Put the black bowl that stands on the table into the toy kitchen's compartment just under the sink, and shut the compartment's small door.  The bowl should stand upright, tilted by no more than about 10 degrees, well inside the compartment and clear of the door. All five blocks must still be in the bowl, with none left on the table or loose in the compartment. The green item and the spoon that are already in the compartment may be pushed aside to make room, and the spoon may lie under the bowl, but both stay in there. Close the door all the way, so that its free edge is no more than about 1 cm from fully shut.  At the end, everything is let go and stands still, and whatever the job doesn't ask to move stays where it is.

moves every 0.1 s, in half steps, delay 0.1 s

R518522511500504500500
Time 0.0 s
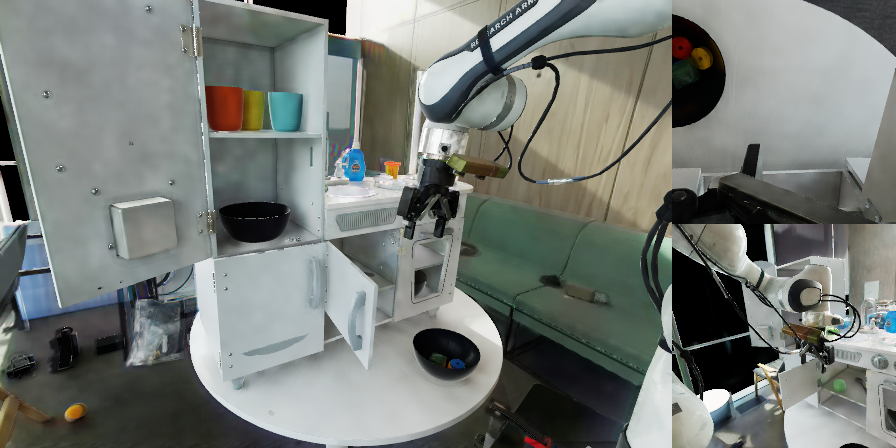C516 R547557419488599494417487446088e608454321

R538542520500510502500
R554562530500514502500
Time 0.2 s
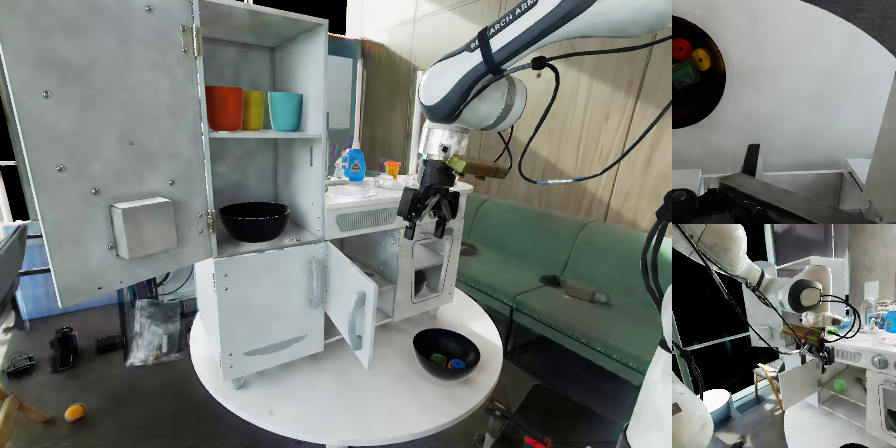C516 R548558419488599494416487447088e608454322

R547552528500512502500
R547554528499510504500
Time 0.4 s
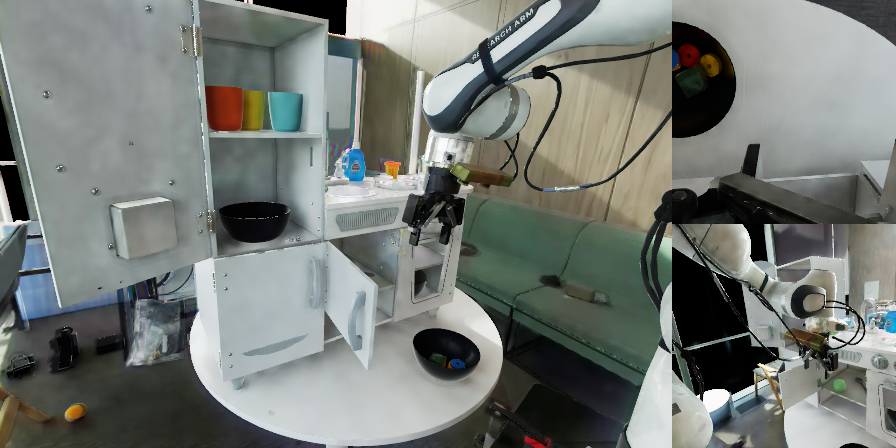C516 R552562421488599494414487450088e607454323

R548554531501510504500
R553562536501512504500
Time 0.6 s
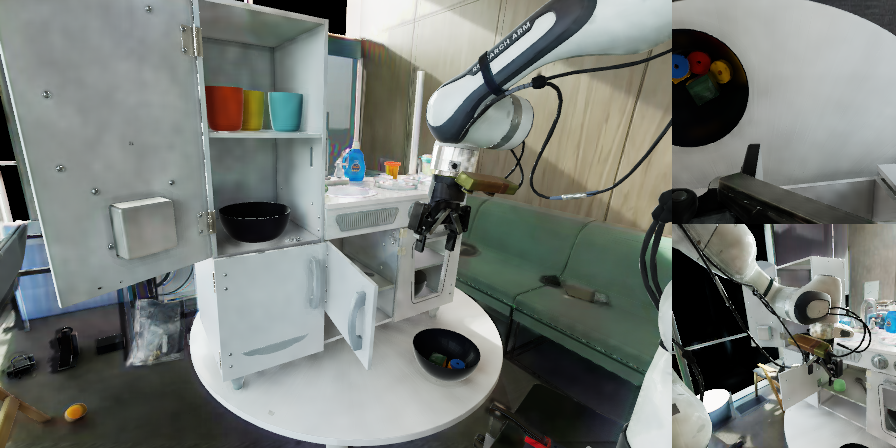C516 R555566422488599493413486453088e606454325

R541548527501510504500
R540552529500510506500
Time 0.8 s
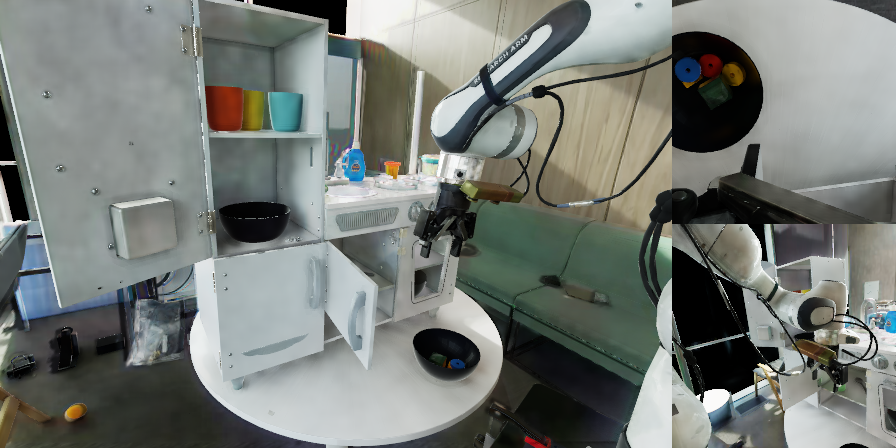C516 R560570425488599494411486456088e606454327

R542556531500512506500
R551564536500514506500
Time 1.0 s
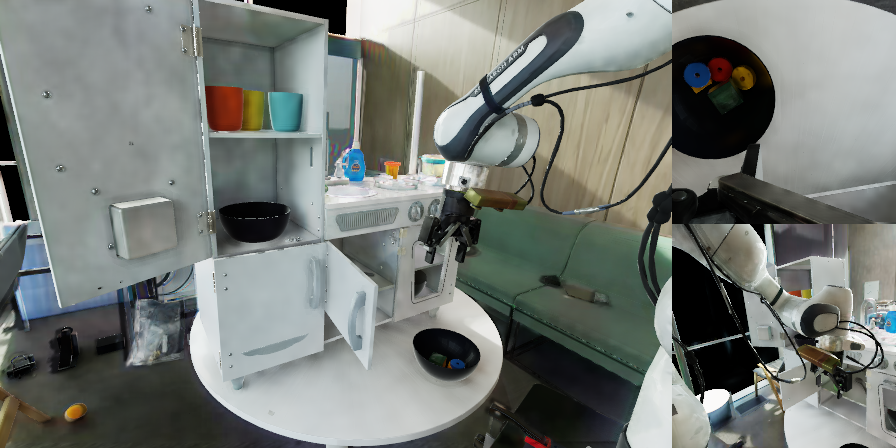C516 R563574426487599494410486458088e605454329

R540550529500510506500
R544552530501510504500
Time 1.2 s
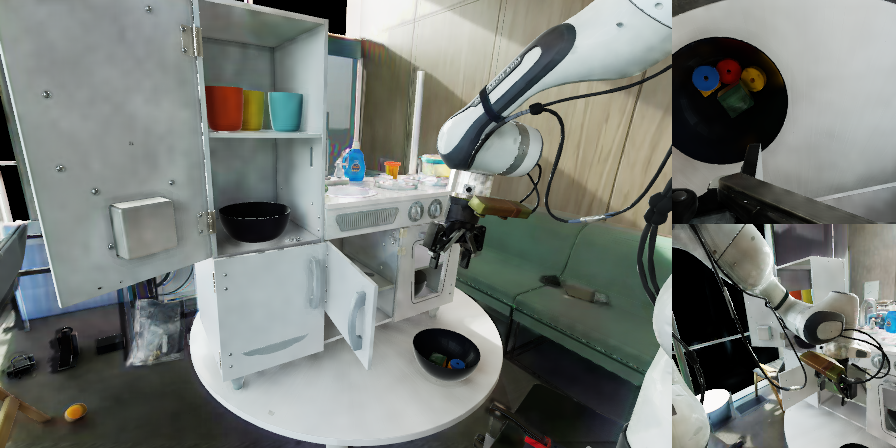C516 R566578428486599494409485462088e604454332

R546556532501512504500
R553564536500514506500
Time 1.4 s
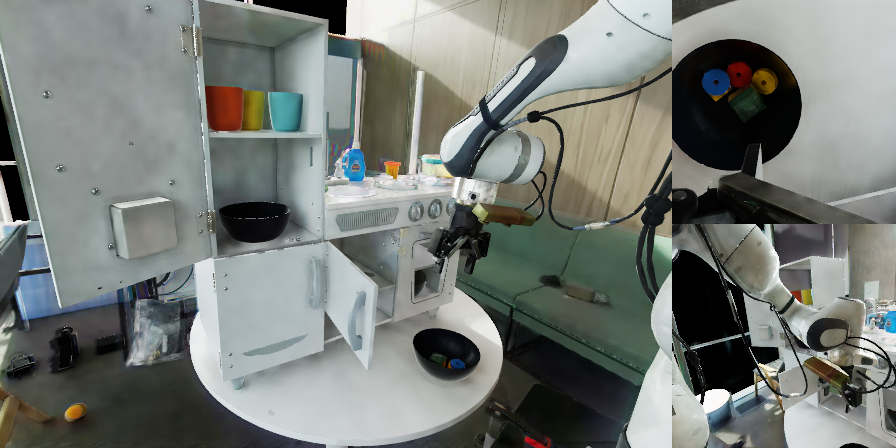C516 R570582430485599494408484464088e603454335

R542550529501510504500
R546554532501510504500
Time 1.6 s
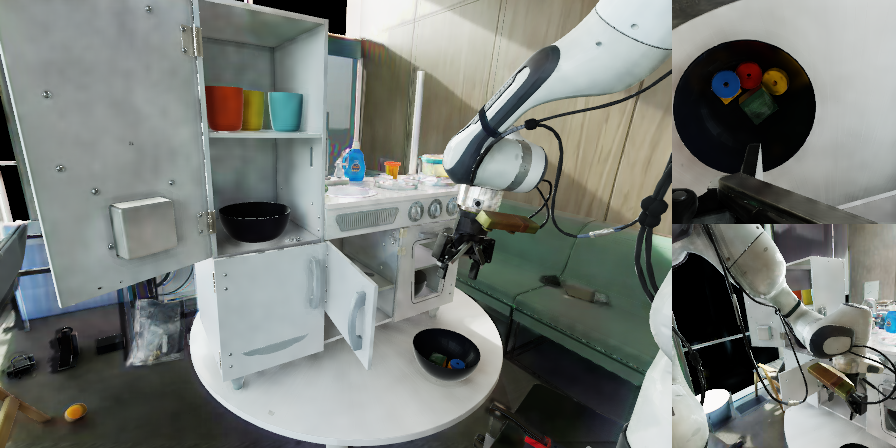C516 R573586432484599495407483468088e601455338

R546556536501512504500
R553562542501514504500
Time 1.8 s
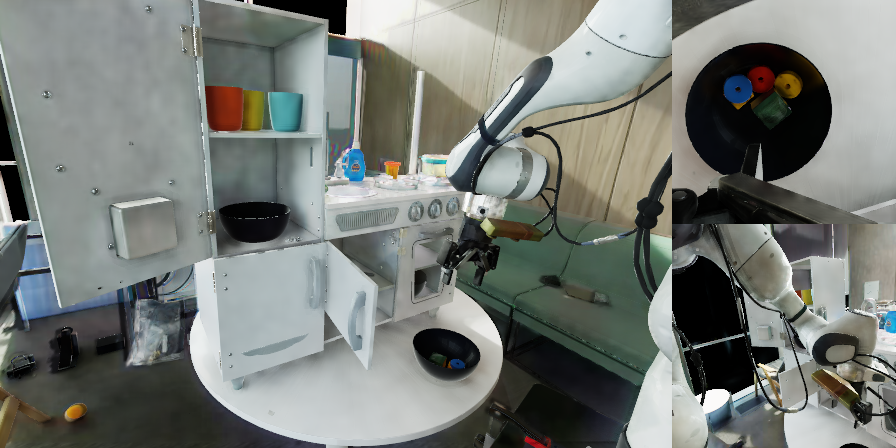C516 R577590433483598495406483470088e600456341

R544548538501510502500
R547552541500510502500
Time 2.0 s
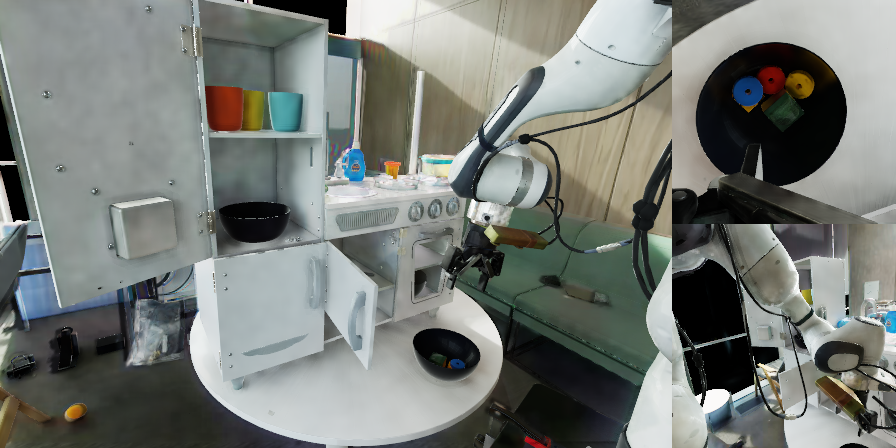C516 R580594434482598495405482474088e598457345

R549556543501512502500
R558564550501514502500
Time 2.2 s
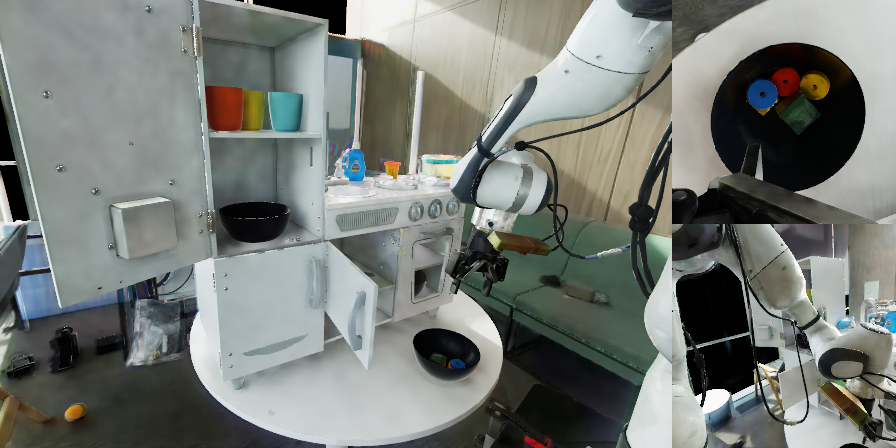C516 R583598436482598495405481477088e597458349

R547552541501510502500
R549556541502510500500
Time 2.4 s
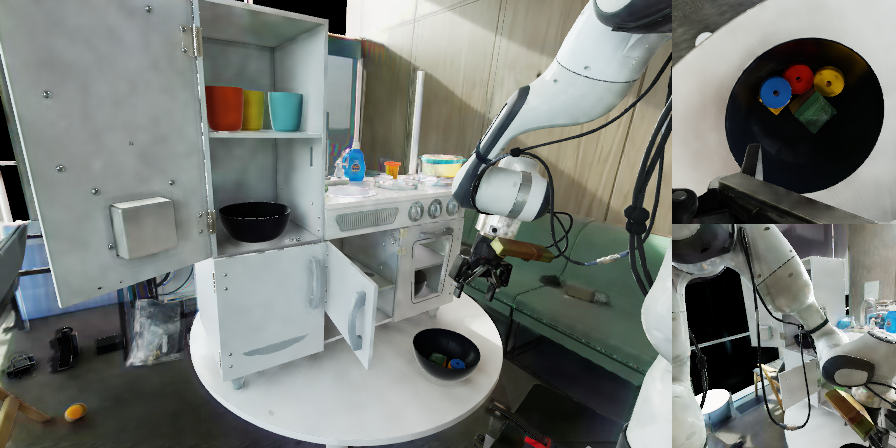C516 R587602438481598495404480480088e595459353

R548560545501510502500
R554568549501512502500
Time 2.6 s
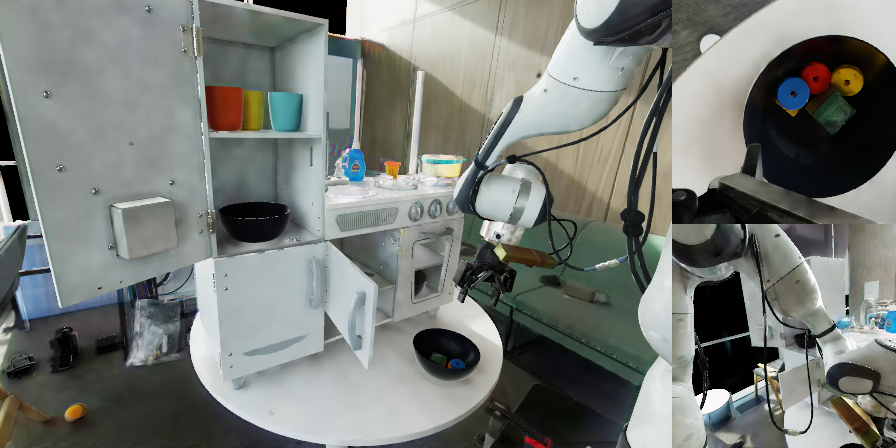C516 R591606440480598495404480483088e594461357

R544552540502508500500
R538564538502508500500
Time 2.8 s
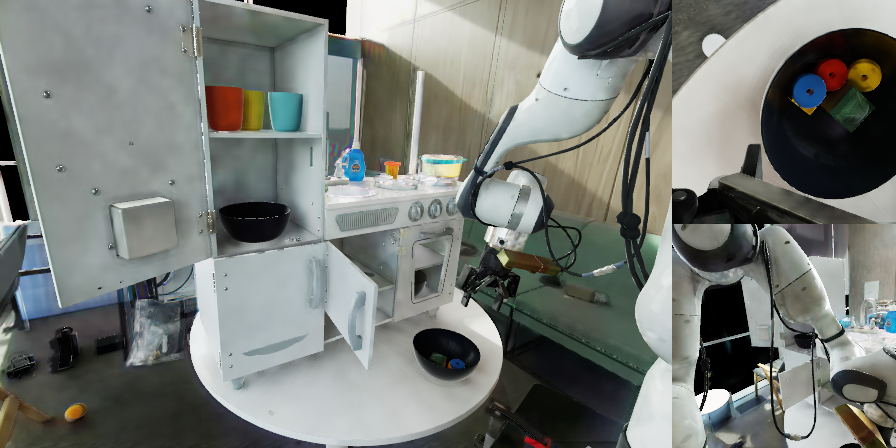C516 R594610442480598496403479486088e593464362

R530570536502506500500
R526576537503506503500
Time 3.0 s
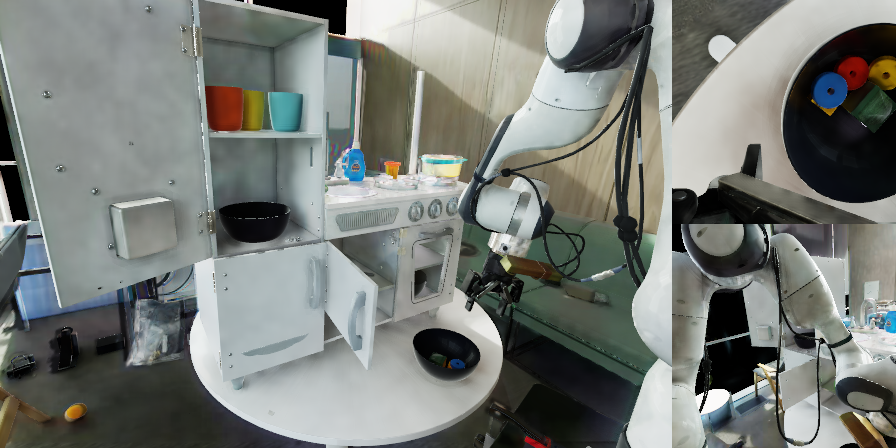C516 R597615443480598496403479488088e592466366

R523564533504506501500
R515560529
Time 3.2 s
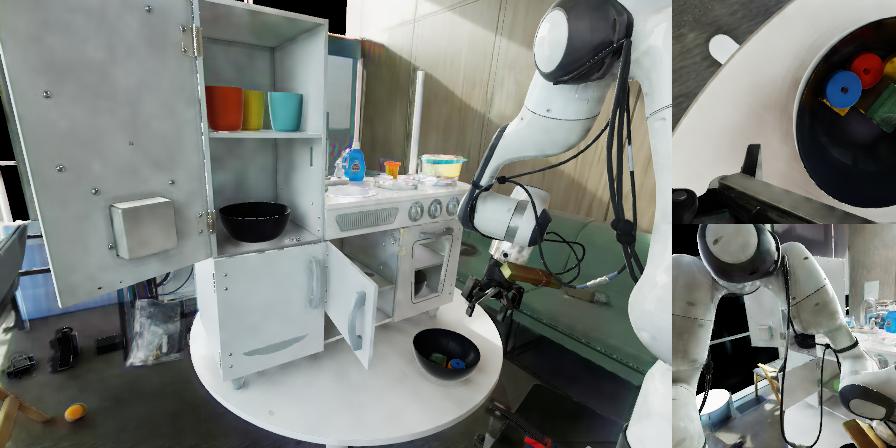C516 R599620444479598496403479490088e591469370

R506552524
R499546520
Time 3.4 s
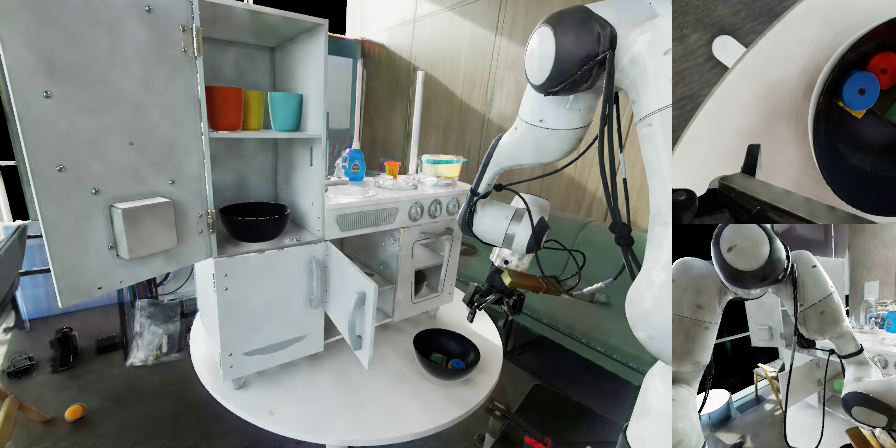C516 R600624445479598496403479491088e591472374

R499540520
R501534519
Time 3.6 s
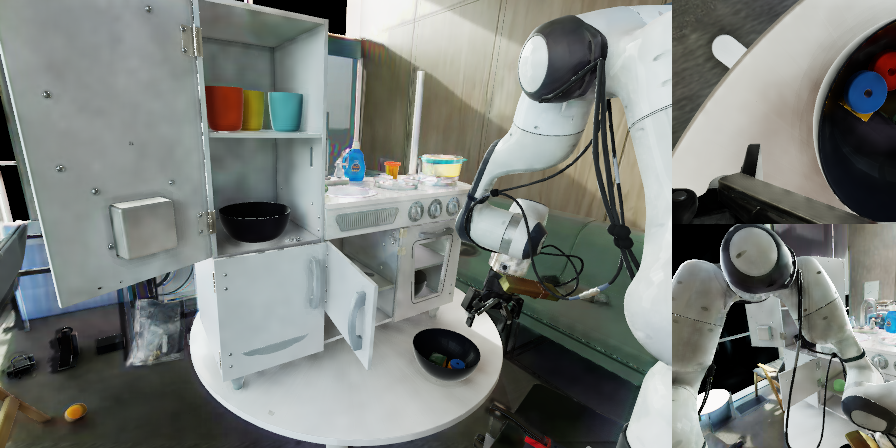C516 R600627445479598496403479491088e590474376

R501528519
R502524517
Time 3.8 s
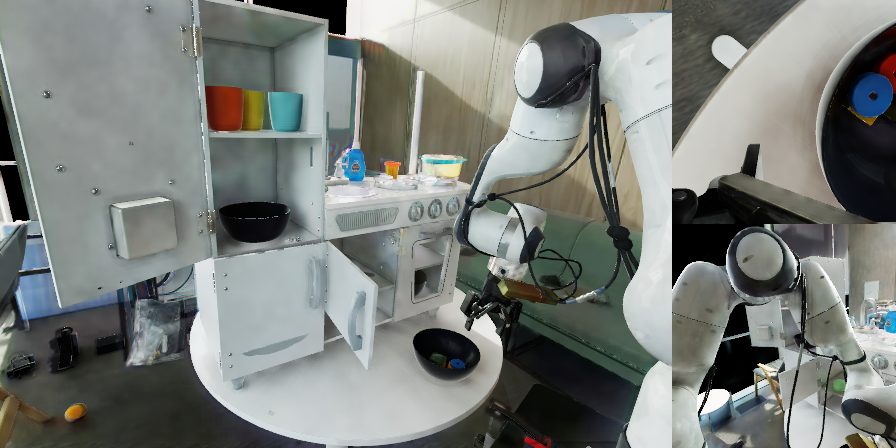C516 R600630445479598496403479491088e590475378

R502522517
R502522517
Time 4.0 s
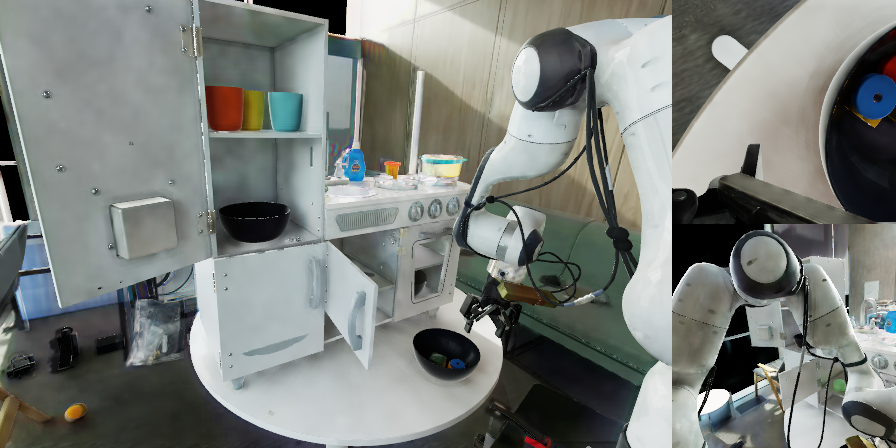C516 R600631445479598496403479491088e590476379

R502520517
R502514517
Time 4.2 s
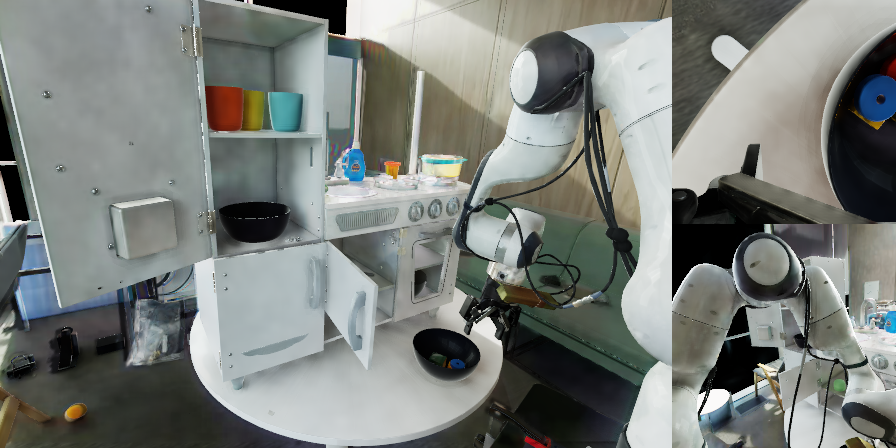C516 R600633445479598496403479491088e590477380

R502510517
R502506517
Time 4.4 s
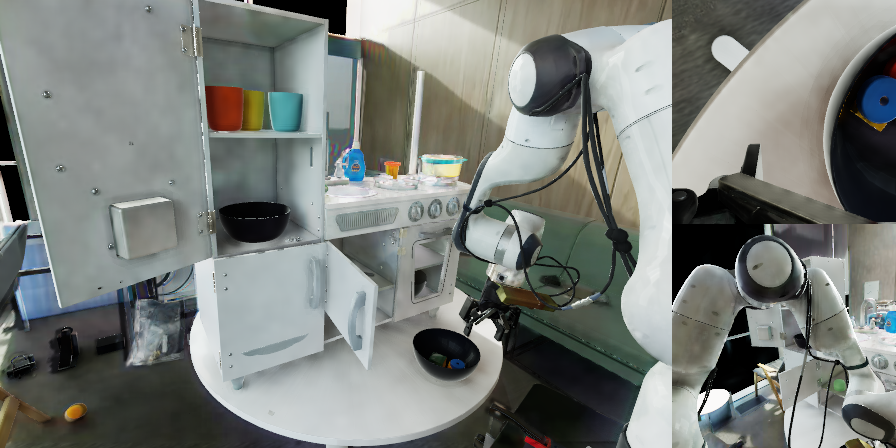C516 R600634445479598496403479491088e590478380

R502504517
R502502515
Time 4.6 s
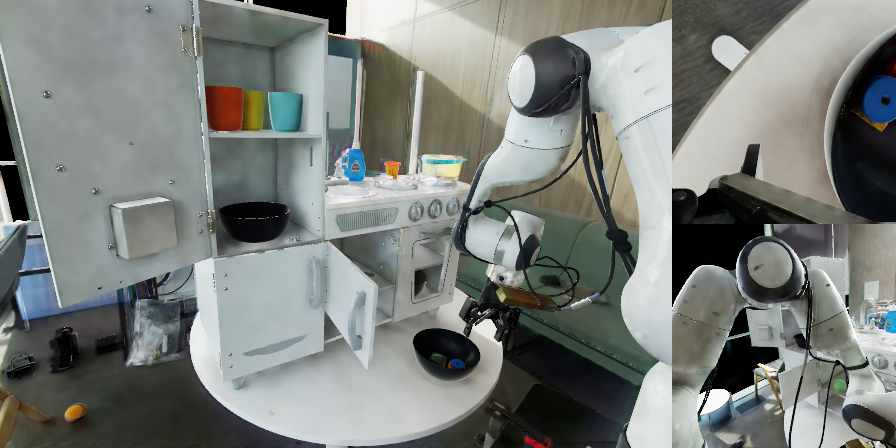C516 R600634445479598496403479491088e590478381

R502502515
R503502511
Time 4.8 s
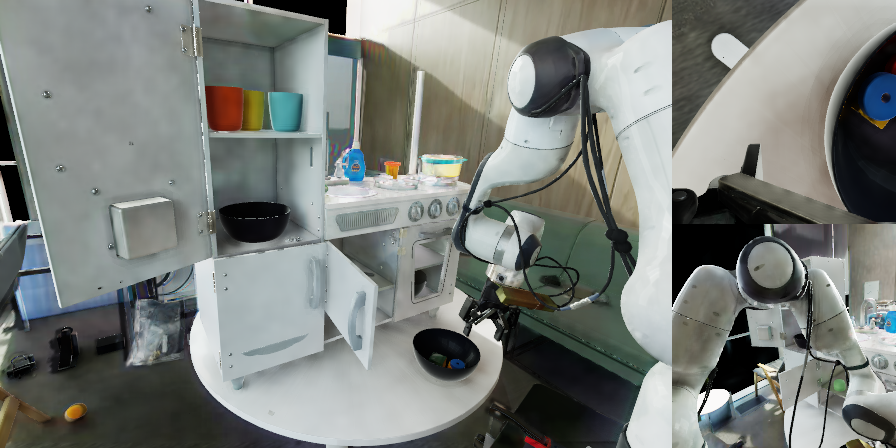C516 R600634446479598497403479491088e590478381

R502502509
R501502504
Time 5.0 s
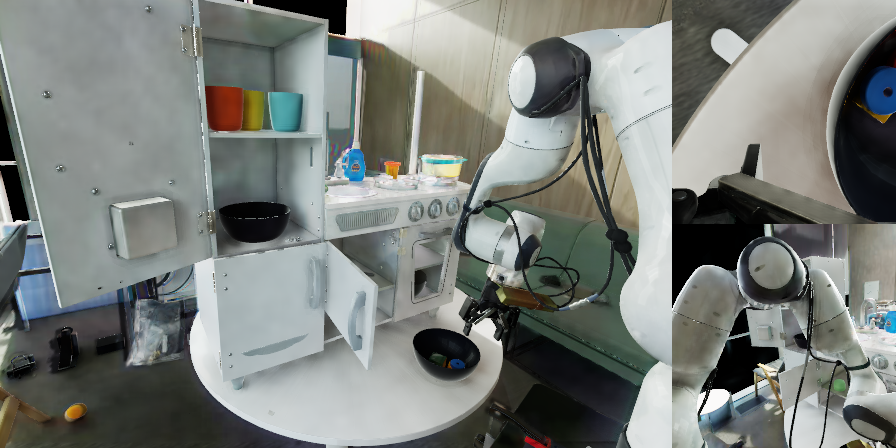C516 R600634447479598498403479491088e590478381

hold
hold
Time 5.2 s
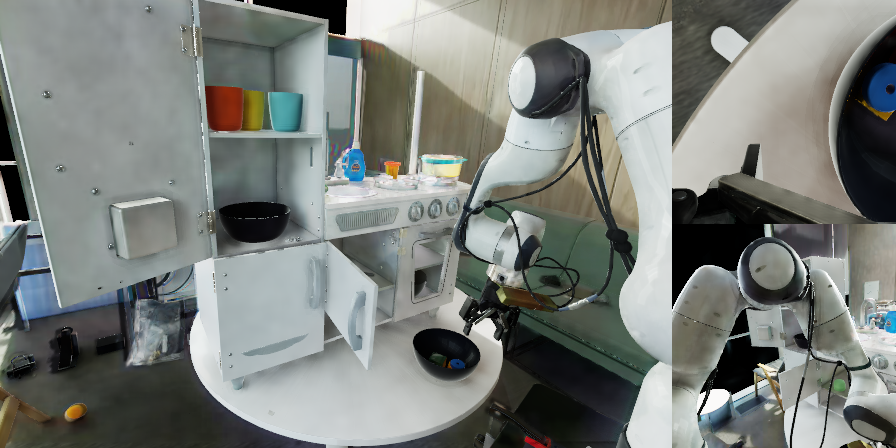C516 R600634447479598498403479491088e590479381

hold
hold
R496520499498500500460
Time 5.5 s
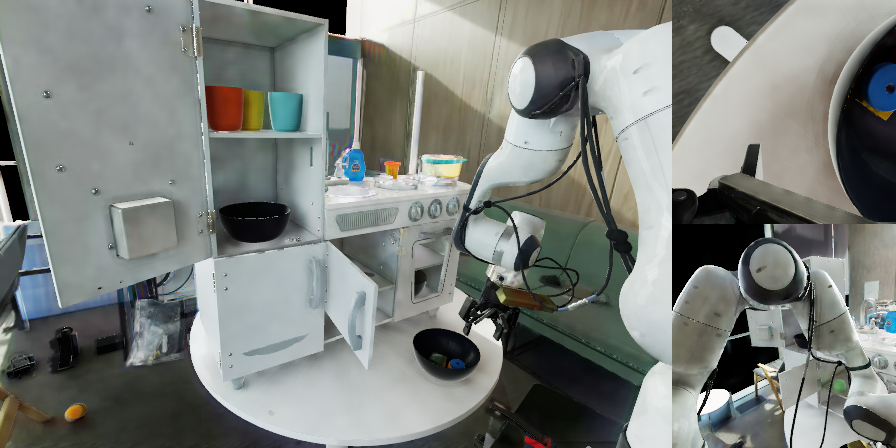C516 R600634447479598498403479491088e590479382

R490542499498500500460
R485562500500500500460
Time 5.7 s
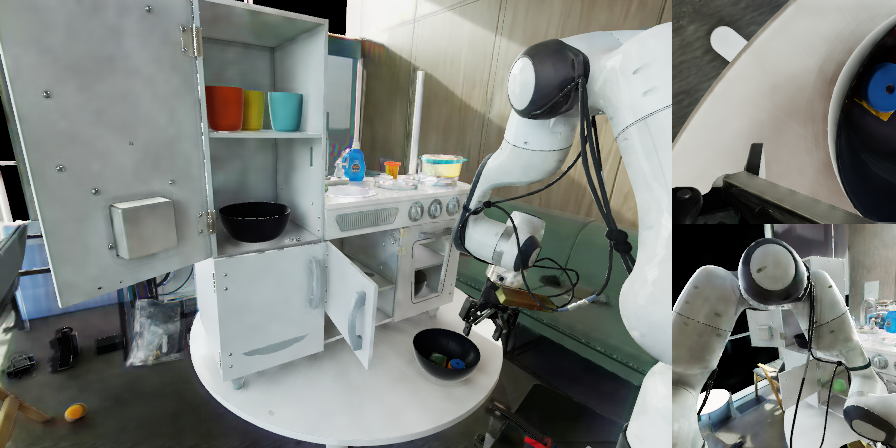C516 R600635447479598498403479491080e590479382

R485574502500500500460
R493558502498500500460
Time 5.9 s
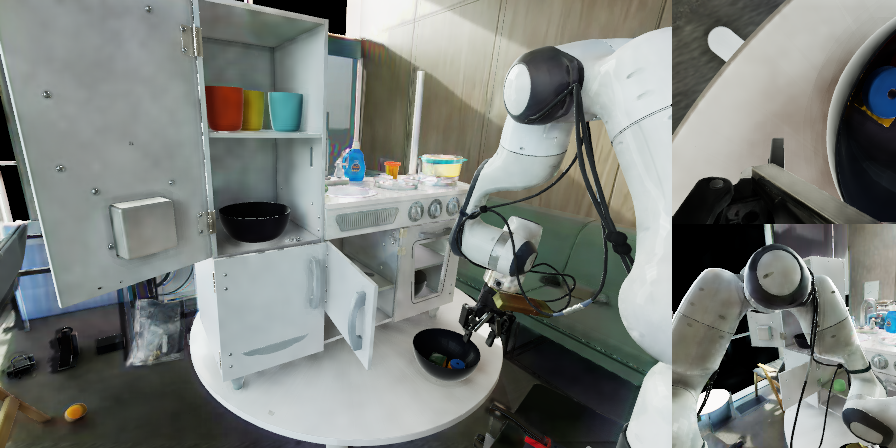C516 R598639447479598498403478491060e590482384

R499536504498498500460
R502514507500500500460
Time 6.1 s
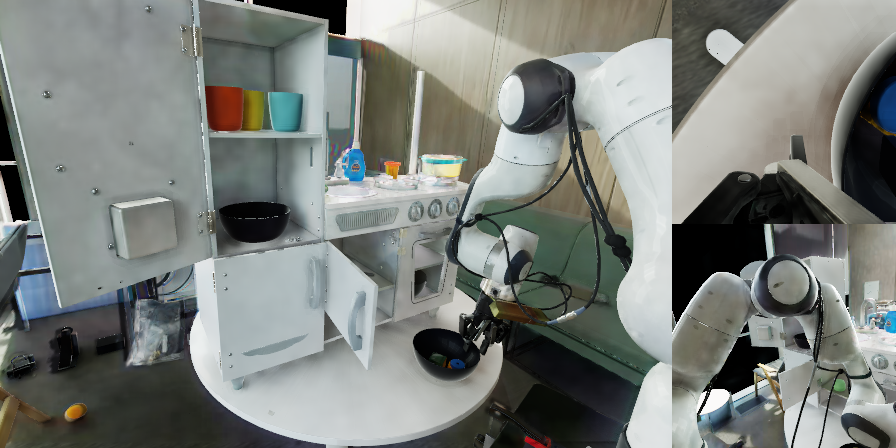C516 R598644446479598497403479491040e590485387

R502500509502500500465
R500496506502500500475
